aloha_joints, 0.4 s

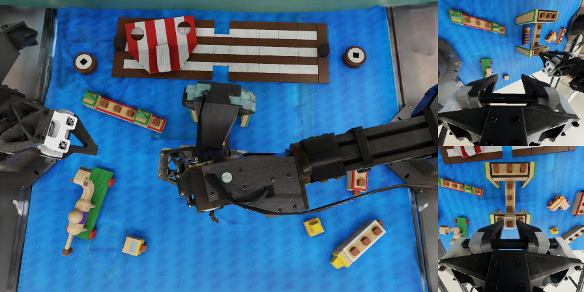R joints 13 30 -27 -14 92 108, -60 19 160, 26 -3 -96, -10 -100 0, 31. L joints -11 -41 39 -1 66 -91, -47 229 230, -9 -43 -90, -14 -89 44, 59. Camera -138 9 678, 20 0 -98, 1 -100 0
[-0.183, -0.717, 0.681, -0.015, 1.148, -1.592, 0.94, 0.233, 0.525, -0.477, -0.248, 1.611, 1.892, 0.49]

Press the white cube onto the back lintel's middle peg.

[-0.152, -0.689, 0.679, -0.004, 1.147, -1.588, 0.69, 0.232, 0.525, -0.476, -0.246, 1.611, 1.892, 0.95]
